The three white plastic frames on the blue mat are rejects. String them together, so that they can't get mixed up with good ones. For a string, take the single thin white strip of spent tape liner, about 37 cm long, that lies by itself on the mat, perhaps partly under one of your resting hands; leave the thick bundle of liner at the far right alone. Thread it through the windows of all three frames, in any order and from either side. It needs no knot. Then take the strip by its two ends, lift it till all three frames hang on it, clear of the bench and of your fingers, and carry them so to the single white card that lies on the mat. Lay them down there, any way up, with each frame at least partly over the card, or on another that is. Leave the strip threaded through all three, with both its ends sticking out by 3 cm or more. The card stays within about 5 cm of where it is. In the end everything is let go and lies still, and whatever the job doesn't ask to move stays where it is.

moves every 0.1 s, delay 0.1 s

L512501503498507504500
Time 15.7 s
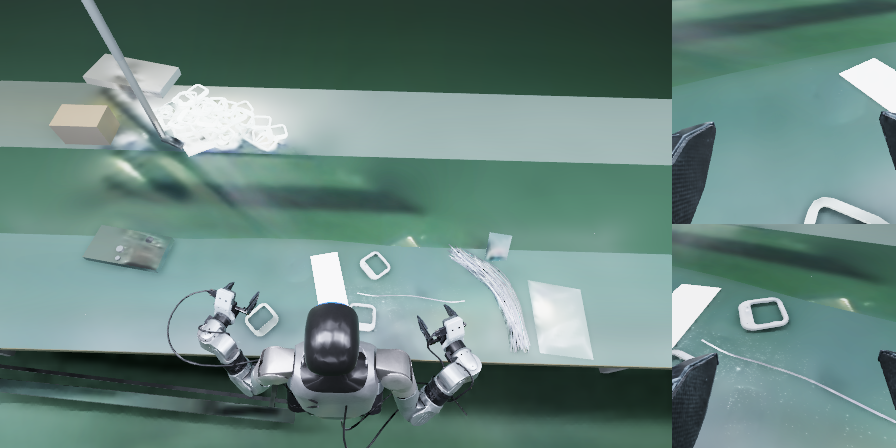C559 R574754331465524591593500536082e558765266 L435760350538528588592496461082e444771284

L523503506496514508500
L534504508495518510500
L540504508495518510500e486490499
L535503506496514507500e487490498
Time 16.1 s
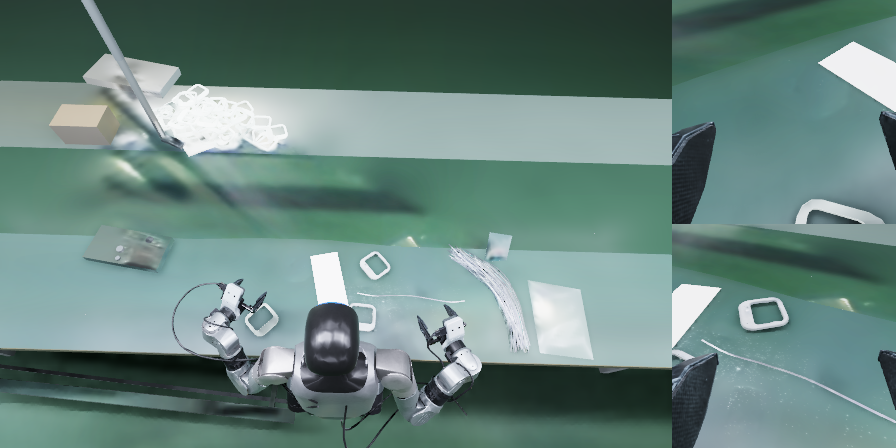C559 R574754331465524591593500536082e558765266 L442761352548536580586501448082e442770285

L537504505496514506500
L540504505497515506500
L537504505497514507500
L537505504496513507500
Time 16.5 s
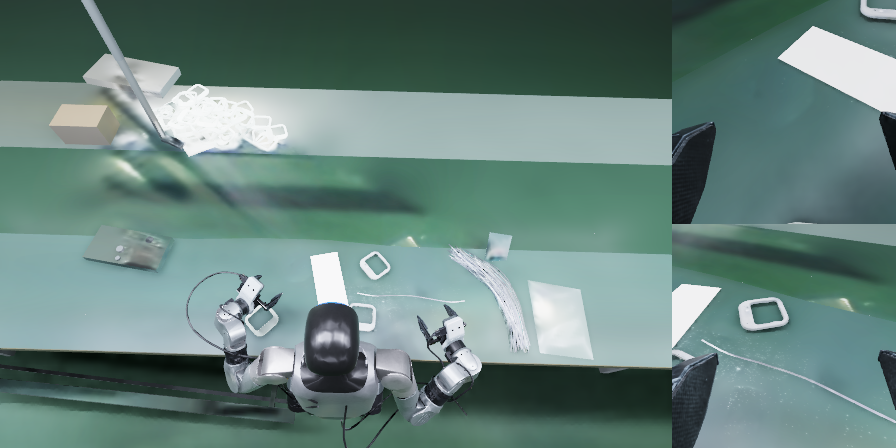C559 R574754331465524591593500536082e558765266 L455763354558544569575505434082e438767287

L538506503496513507500
L535506502496512507500
L535508501496513507500
L536508501496513508500
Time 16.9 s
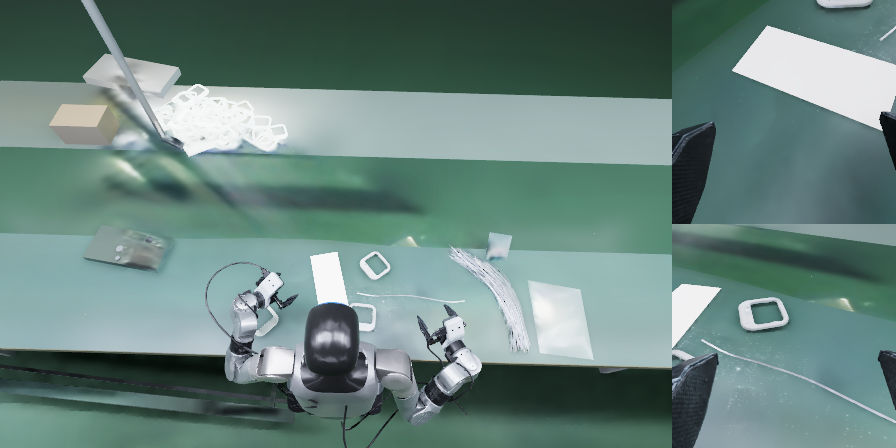C559 R574754331465524591593500536082e558765266 L470765355565553554560507420082e436764295

L533508500497512508500
L534509499496512508500
L536510498496513508500
L532509498496512508500
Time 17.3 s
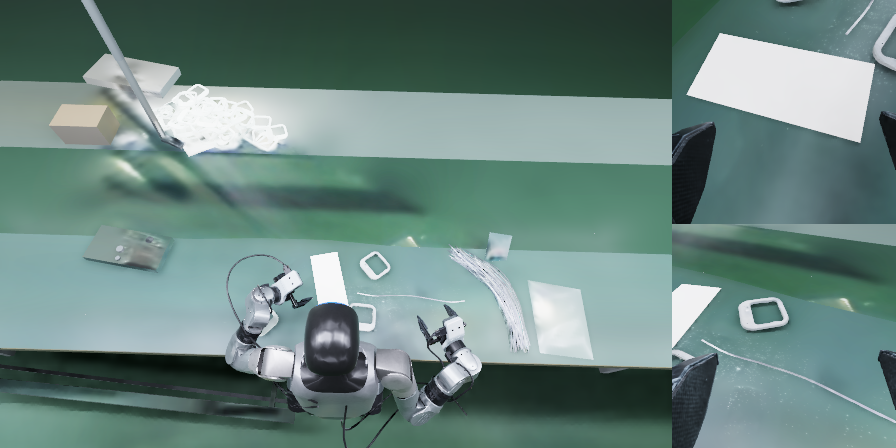C559 R574754331465524591593500536082e558765266 L482767354568560542547508412082e437762303

L532512496496512508500
L533512496496512508500
L531511497496511507500
L531511496496511508500e514489528
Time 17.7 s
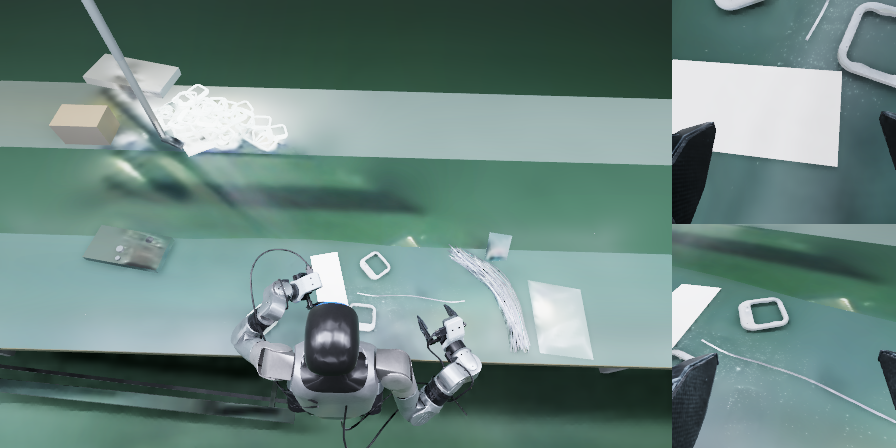C559 R574754331465524591593500536082e558765266 L495771352568568527530508405082e440760313

L533512495496512508500e517489528
L532511492495512507500
L527511492495511506500
L521508495496510506500
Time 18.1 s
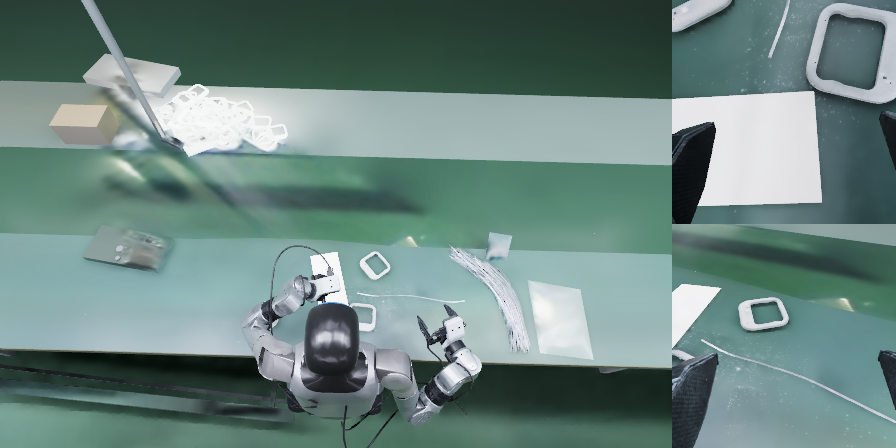C559 R574754331465524591593500536082e558765266 L507775349564576512513505401082e447756323

L519506497498509505500
L516503498499508504500
L513501499499505502500
L510499500499505502500
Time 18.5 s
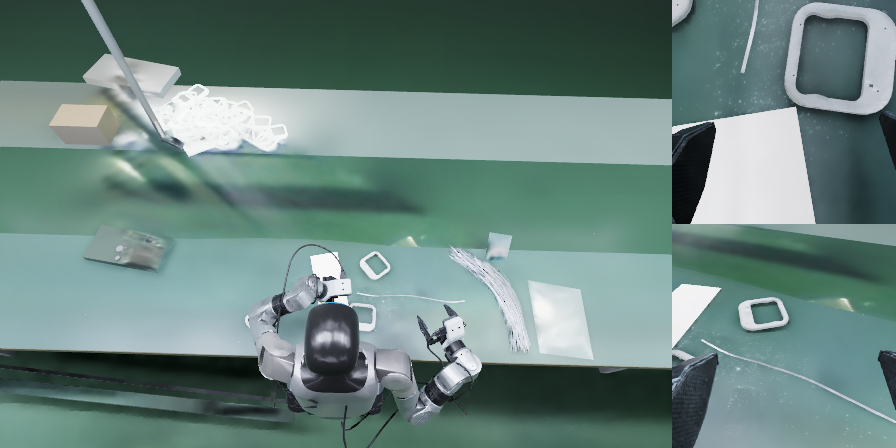C559 R574754331465524591593500536082e558765266 L512778347560580504504502400082e451755327

L509498501499506502500
L509497501500507502500
L510497500500507502500
L510497500499507502500
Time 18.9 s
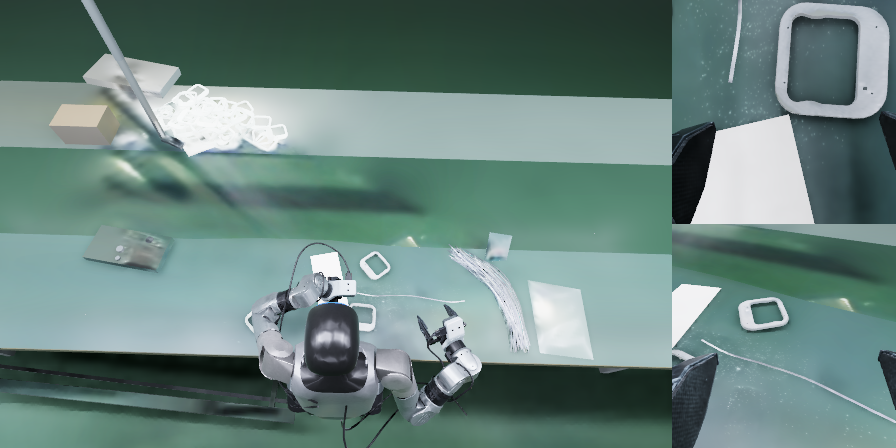C559 R574754331465524591593500536082e558765266 L515780346556583497496500400082e454752330

L509497501499506502500
L506496502500504501500
L504494503
L504493504
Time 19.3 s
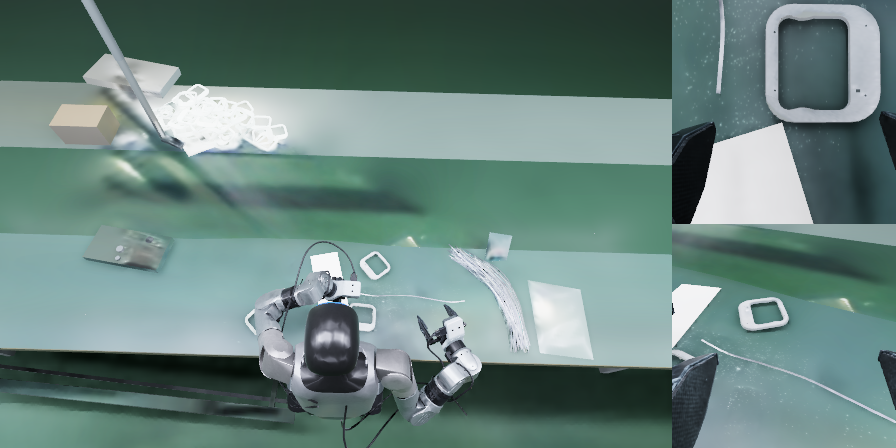C559 R574754331465524591593500536082e558765266 L516781345553584492490497401082e456751331

L504493504
L504493504
L503492504502500498500
L503493504
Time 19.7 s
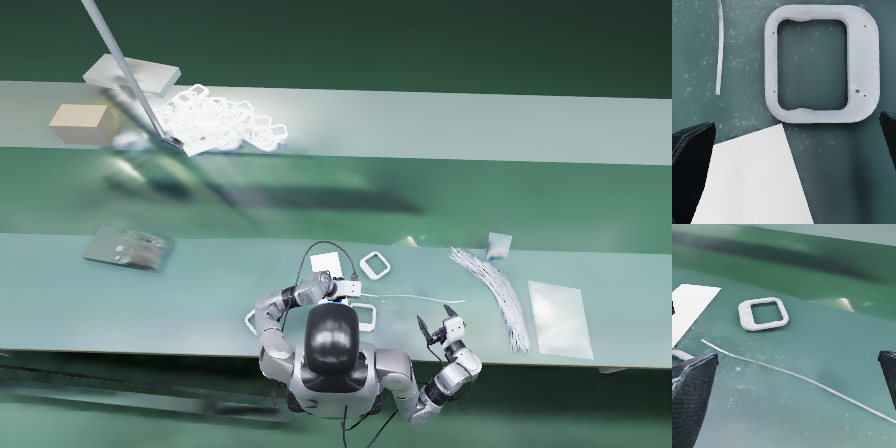C559 R574754331465524591593500536082e558765266 L517780345553584493490498401082e456750331

L502496503
L501498501
hold
hold
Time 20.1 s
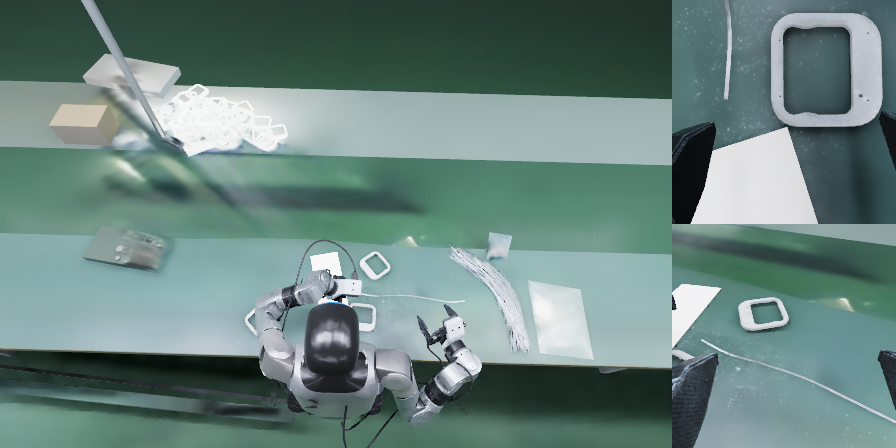C559 R574754331465524591593500536082e558765266 L517779346554584493490499401082e457750332

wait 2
L505503500500500500472
L510507501500500500472
L512511502500499500484
Re503493489 L511513504
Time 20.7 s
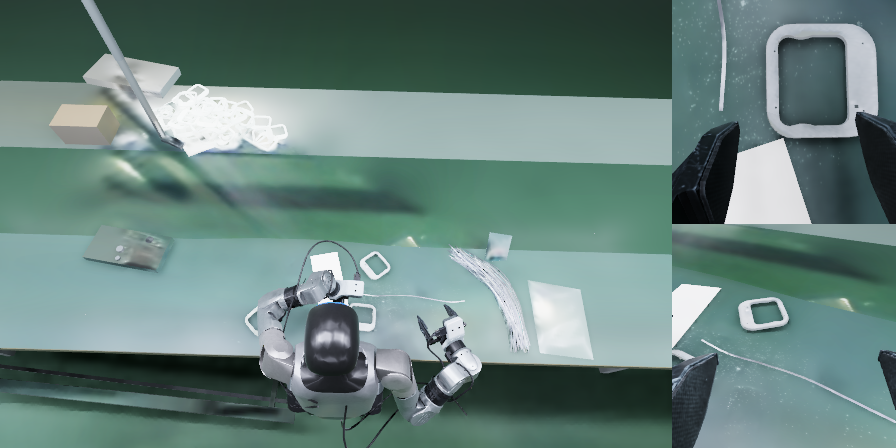C559 R574754331465524591593500536082e558765266 L520780345555583491489497401056e458751332

Re503491487 L509512505
R498498500 L508513504501499501478
R498497501 L508514503501500501478
R500499500 L508516503501500501488
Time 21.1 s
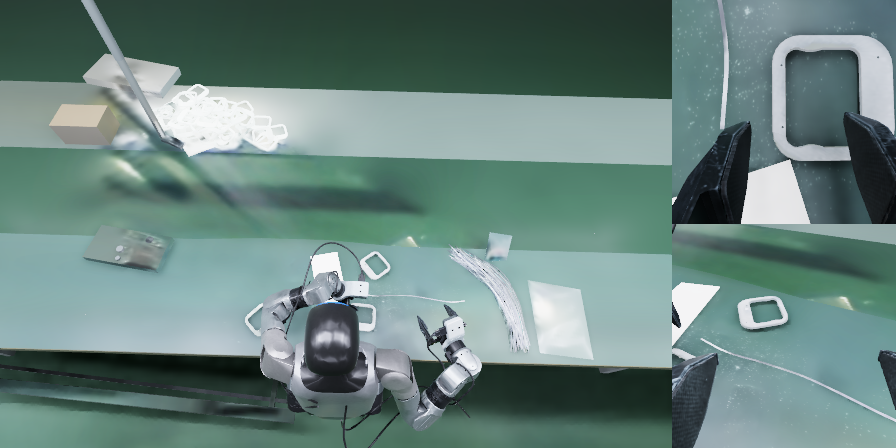C559 R574754331465524591593499536082e559763263 L524784346555583492489497401034e462753331

L508516503
Re503492490 L508517503
Re503492490 L508515503
L506516503
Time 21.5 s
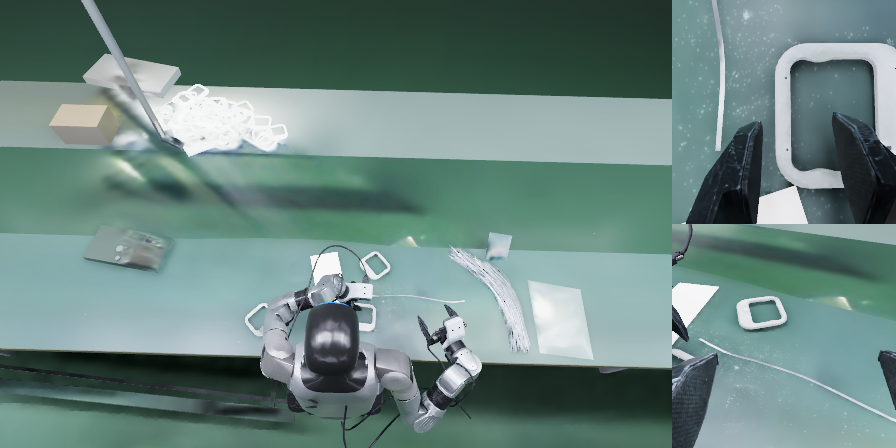C559 R574755331466525590593499536082e559762262 L527789346555583492489498401033e464755330

L503518502
L502520502
L501514501
L501510501
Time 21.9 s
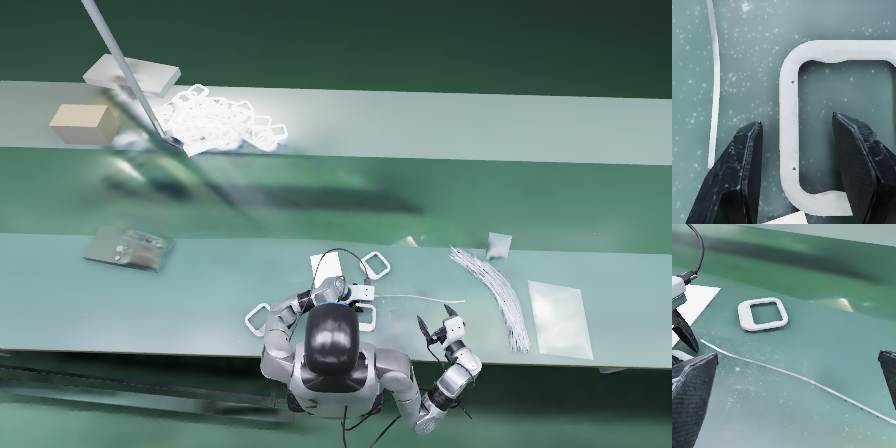C559 R574754331465524591593499536082e559761261 L528794347555583492490497401033e466757329

L500509500
Re501496495 L500508500500500501467
Re501496495 L500505500500500501467
L498505499500500501482
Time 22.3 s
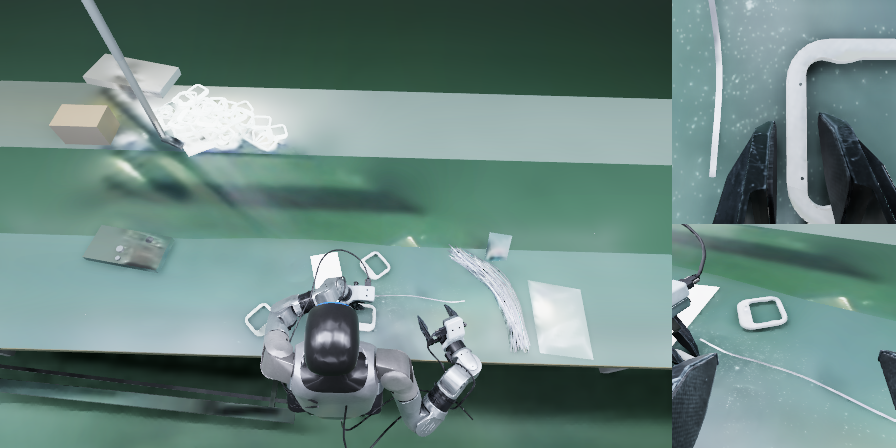C559 R574754331466525591593500536082e560761260 L529795347555583493490499401014e466758329

L497505499500499502492
L498505499500500501492
L497505499500499502492
L498499502
L497494505500500502492
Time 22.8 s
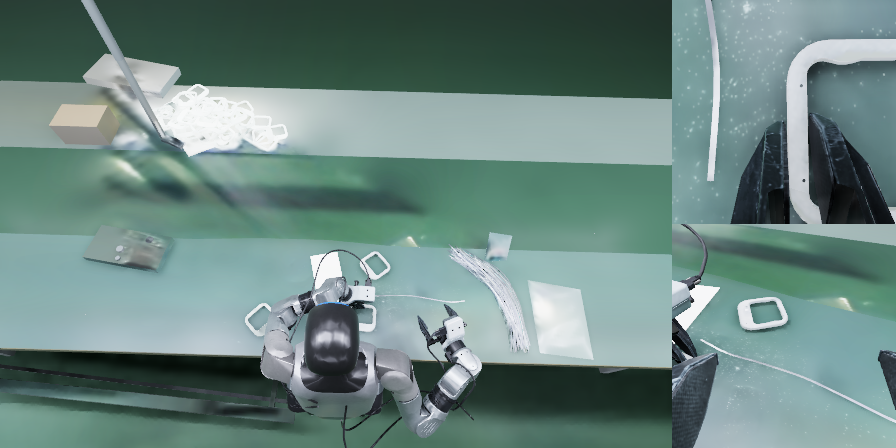C559 R574754331466524591593499536082e560760260 L529795347555583493489499401009e466757329

L498491506
L501489510
L503490513
L504490516
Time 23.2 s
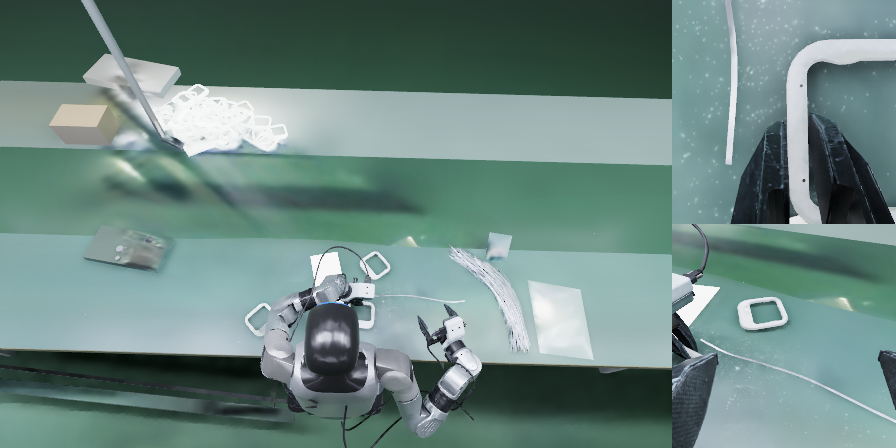C559 R574754331466525591593500536082e560760260 L528794350553585494491499400009e467755330

L505490516499502498492
L505490516499502498492
L505492511499502497492
L505495511500502497492
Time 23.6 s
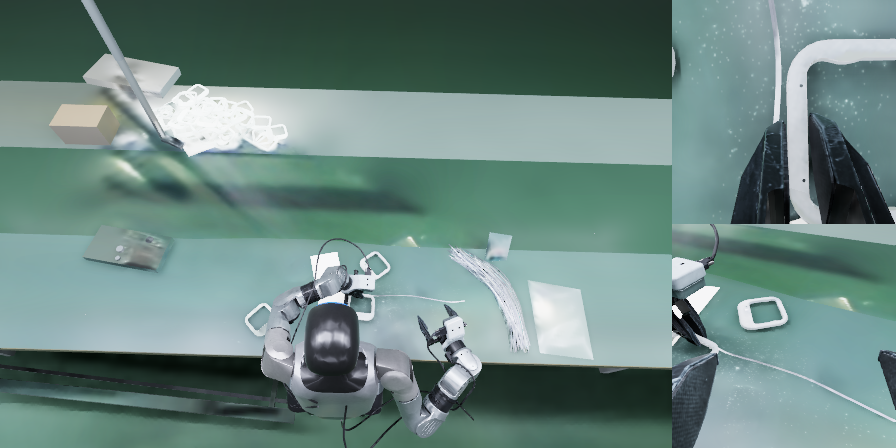C559 R574754331466525591593499536082e560760260 L528792356552585494490499401009e469752332

L505496513500502497492
L505496516
L504497517
L504497517
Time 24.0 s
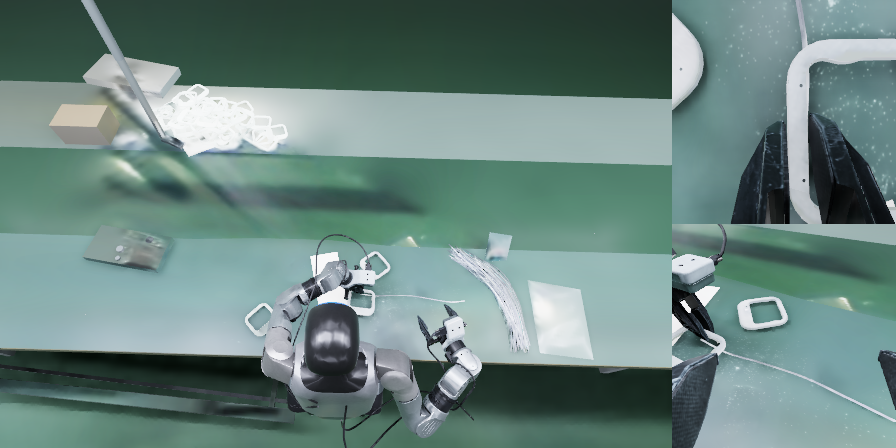C559 R574754331466525591593500536082e560760260 L529793360553584493489498401009e471751333

L504501516501502499492
L504505514
L502505511
L501504506
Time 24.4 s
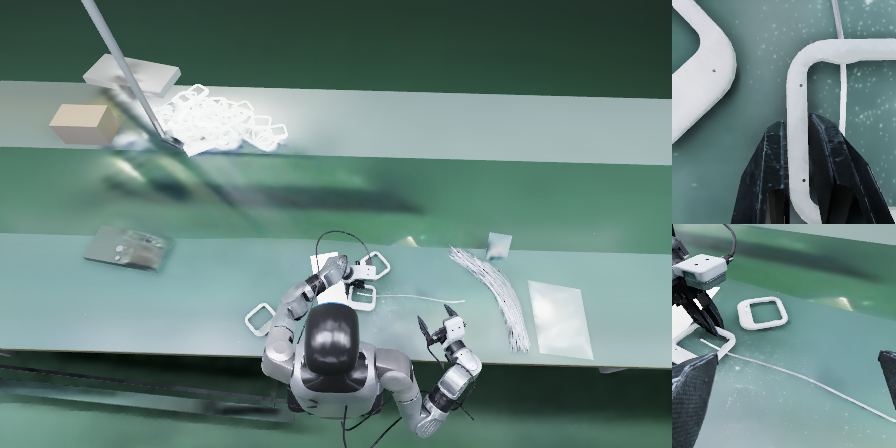C559 R574754331466525591593500536082e560760260 L530795365554584492488498401009e475749334

L502503503
R497503505497499498500 L500503502500501500518
R495506510494498497500e511493501 L499503501500500500518
R495506508495498497500 L499503499499500500513
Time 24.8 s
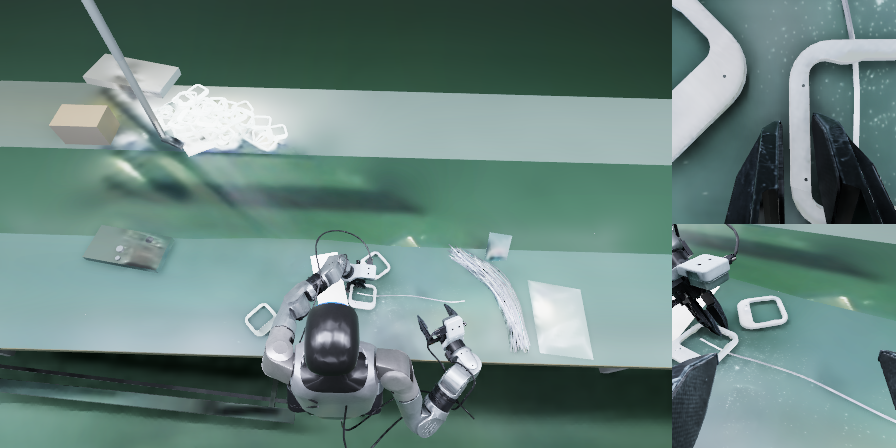C559 R574755332465527590593499536082e561760260 L531795366555583492487500401018e476748334

R494506508496498498500 L500502497
R493506510496498498500 L499503497
R492506513495497497500 L499503497
R494507513495498497500 L495498496
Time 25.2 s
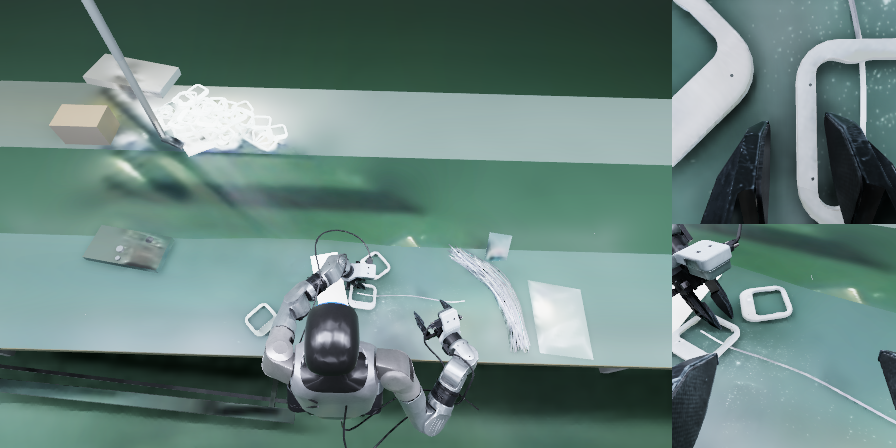C559 R571757336463533587592499540082e564758261 L531795367555583493487500401025e475749334

R495507512495499497500 L492493495499499501500
R495508511496500497500 L492488493
R495507511496499497500 L493484495
R496506509497499497500 L497483496501500498500
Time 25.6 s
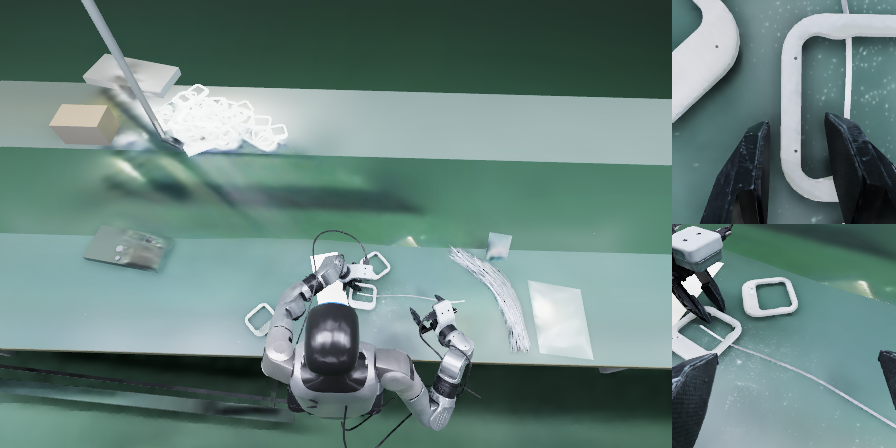C559 R569759339462538584591499542082e567757264 L527795365553585492489498401025e472749334

R497505508497499497500 L497484496501499498500
R498505507498500498500 L495485495501498498500
R497503508498500498500 L492485495501497498500
R498503508498500498500 L492485495501497497500
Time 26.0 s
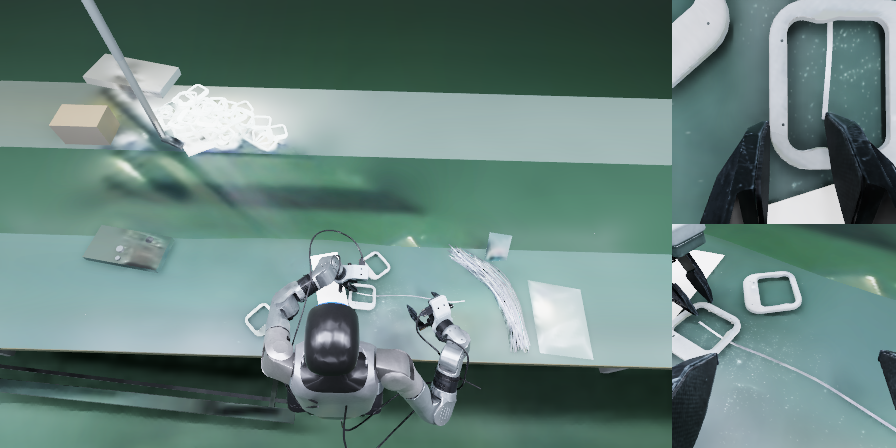C559 R568761342461542582590499543082e569757267 L523792363552585493492497400025e467750334

R498503508498500497500 L492485495502497497500
R498504507498500497500 L492485496502497497500
R498504508498500498500 L492485496502497497500
R498503507 L495486498502497497500
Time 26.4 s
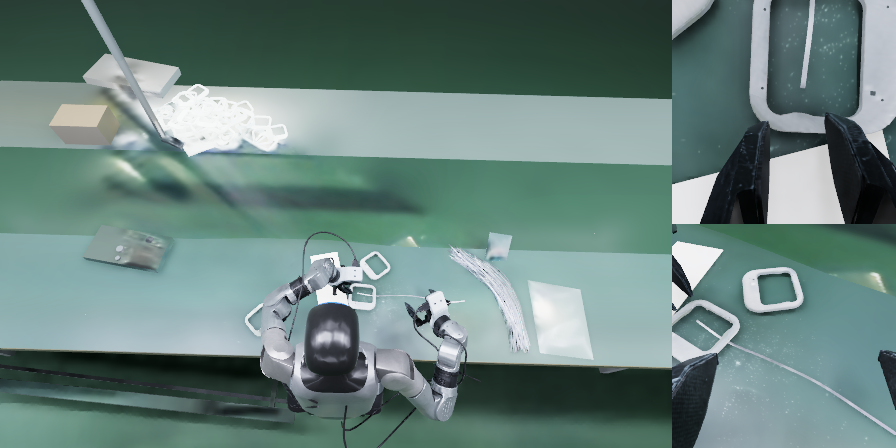C559 R566762345461545580590499544082e571757269 L517790360552585495497496400025e461751332

R498503507499500498500 L494486498502497497505
R500503507498500497500 L492487498502497498505
R499503508498500497500 L489488497502497498500
R499503508498500498500 L490488496502497498500
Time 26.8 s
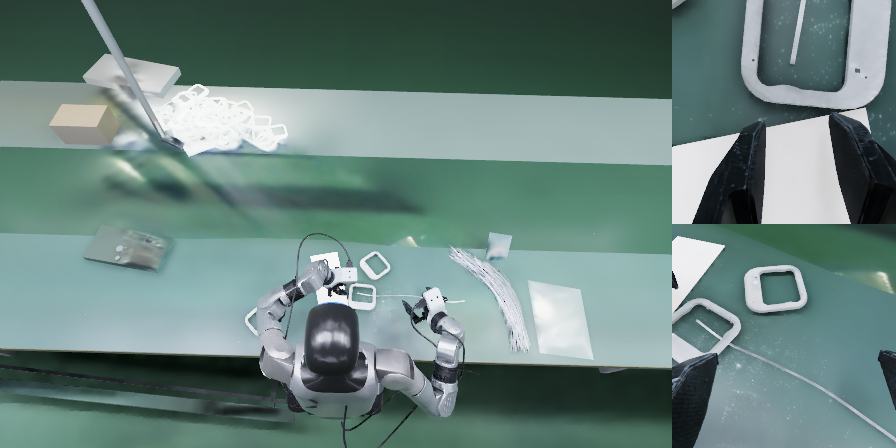C559 R565763347460547579589499546082e572757271 L513788359552585497501496400030e457751331

R499504508498501498500 L490488497502497497500
R500503508498501498500 L490487497502497497500
R500504508498500498500e505496507 L489488497503497498500
R500503508e505496506 L490488498503497498500
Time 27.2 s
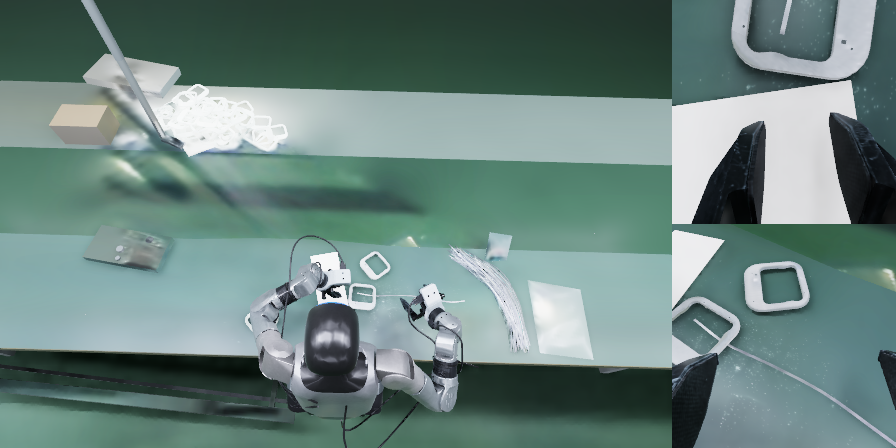C559 R564765349461550577589499546082e573756274 L508787357552586499506495400030e452752329

R498502508499500498500 L490489498503497498509
R496501508 L489489498502496498509
R497502508499500498500 L488489497502496498505
R498502508498499498500 L488489497502496498500
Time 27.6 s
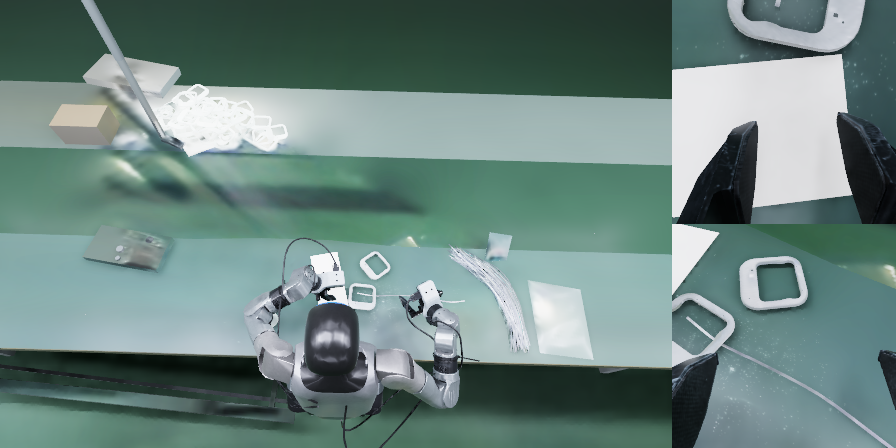C559 R563766352461553576588498547082e575755277 L502786355551586502512495401038e447752327

R499502509 L488490498503497498500
R499502509498500499500 L488490498503497498500
R499502508499500498500 L488490498503496498500
R499502508499500498500 L489490498503496498500
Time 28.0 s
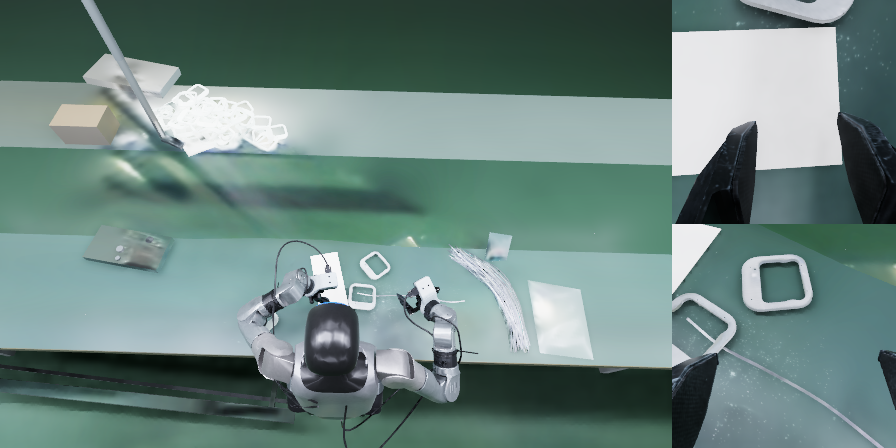C559 R562768354460555573587499548082e576755280 L497785352551586505517495402038e443752324

R499502508499500498500 L489490498503497498509
R500501509499500498500 L488491499503497499509
R500502509499500497500 L487491498503496499505
R500502509499501497500 L487491498502496499500
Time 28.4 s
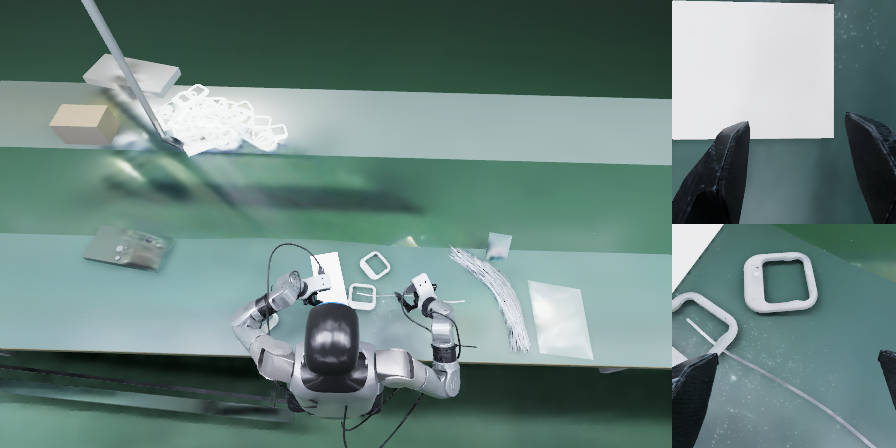C559 R560769356459557571587500550082e576755282 L492784351551586507521496402046e440752321

R500501510499501497500 L486491497502496499500
R500501510499500498500 L486492498503497499500
R500501509499500498500 L486492497503497499500
R500501509499500497500 L488492498503497499500
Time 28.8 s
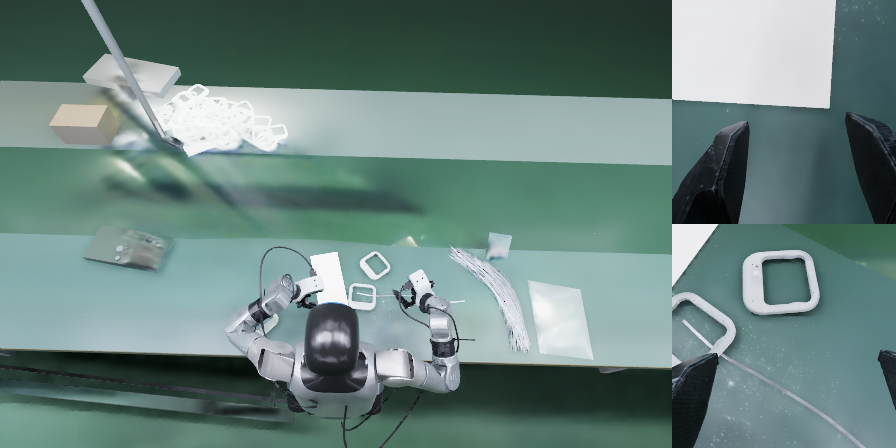C559 R559770358459560569586500551082e577754286 L486783349549586510527496404047e435752316

R500501509499501497500 L488491498503497499509
R500501510499501497500 L487492498503496499509
R500501510 L486493498503496499505
R500500510500500497500 L486493498503497499500
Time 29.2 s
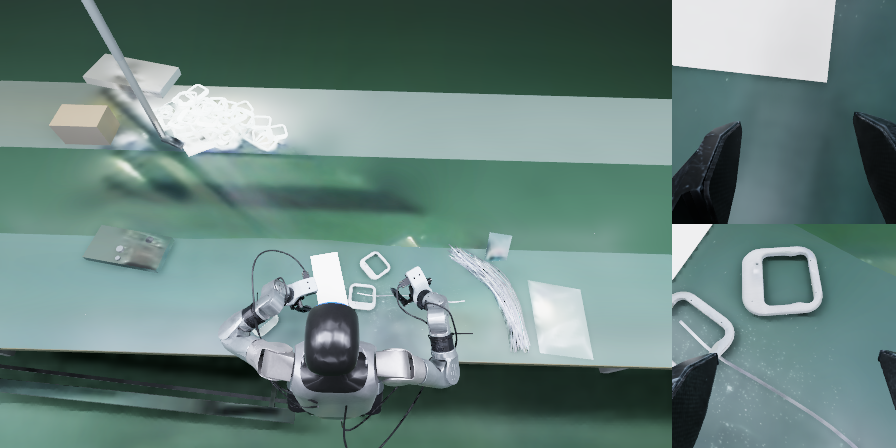C559 R558772360460562567586500551082e577754289 L482782347549586513531496405055e432751312

R501500510500500497500 L485492498503497499500
R500500510499500497500 L486492498503497499500
R500500511 L486492498503497499500
R500500510500500498500 L487492499503497500500
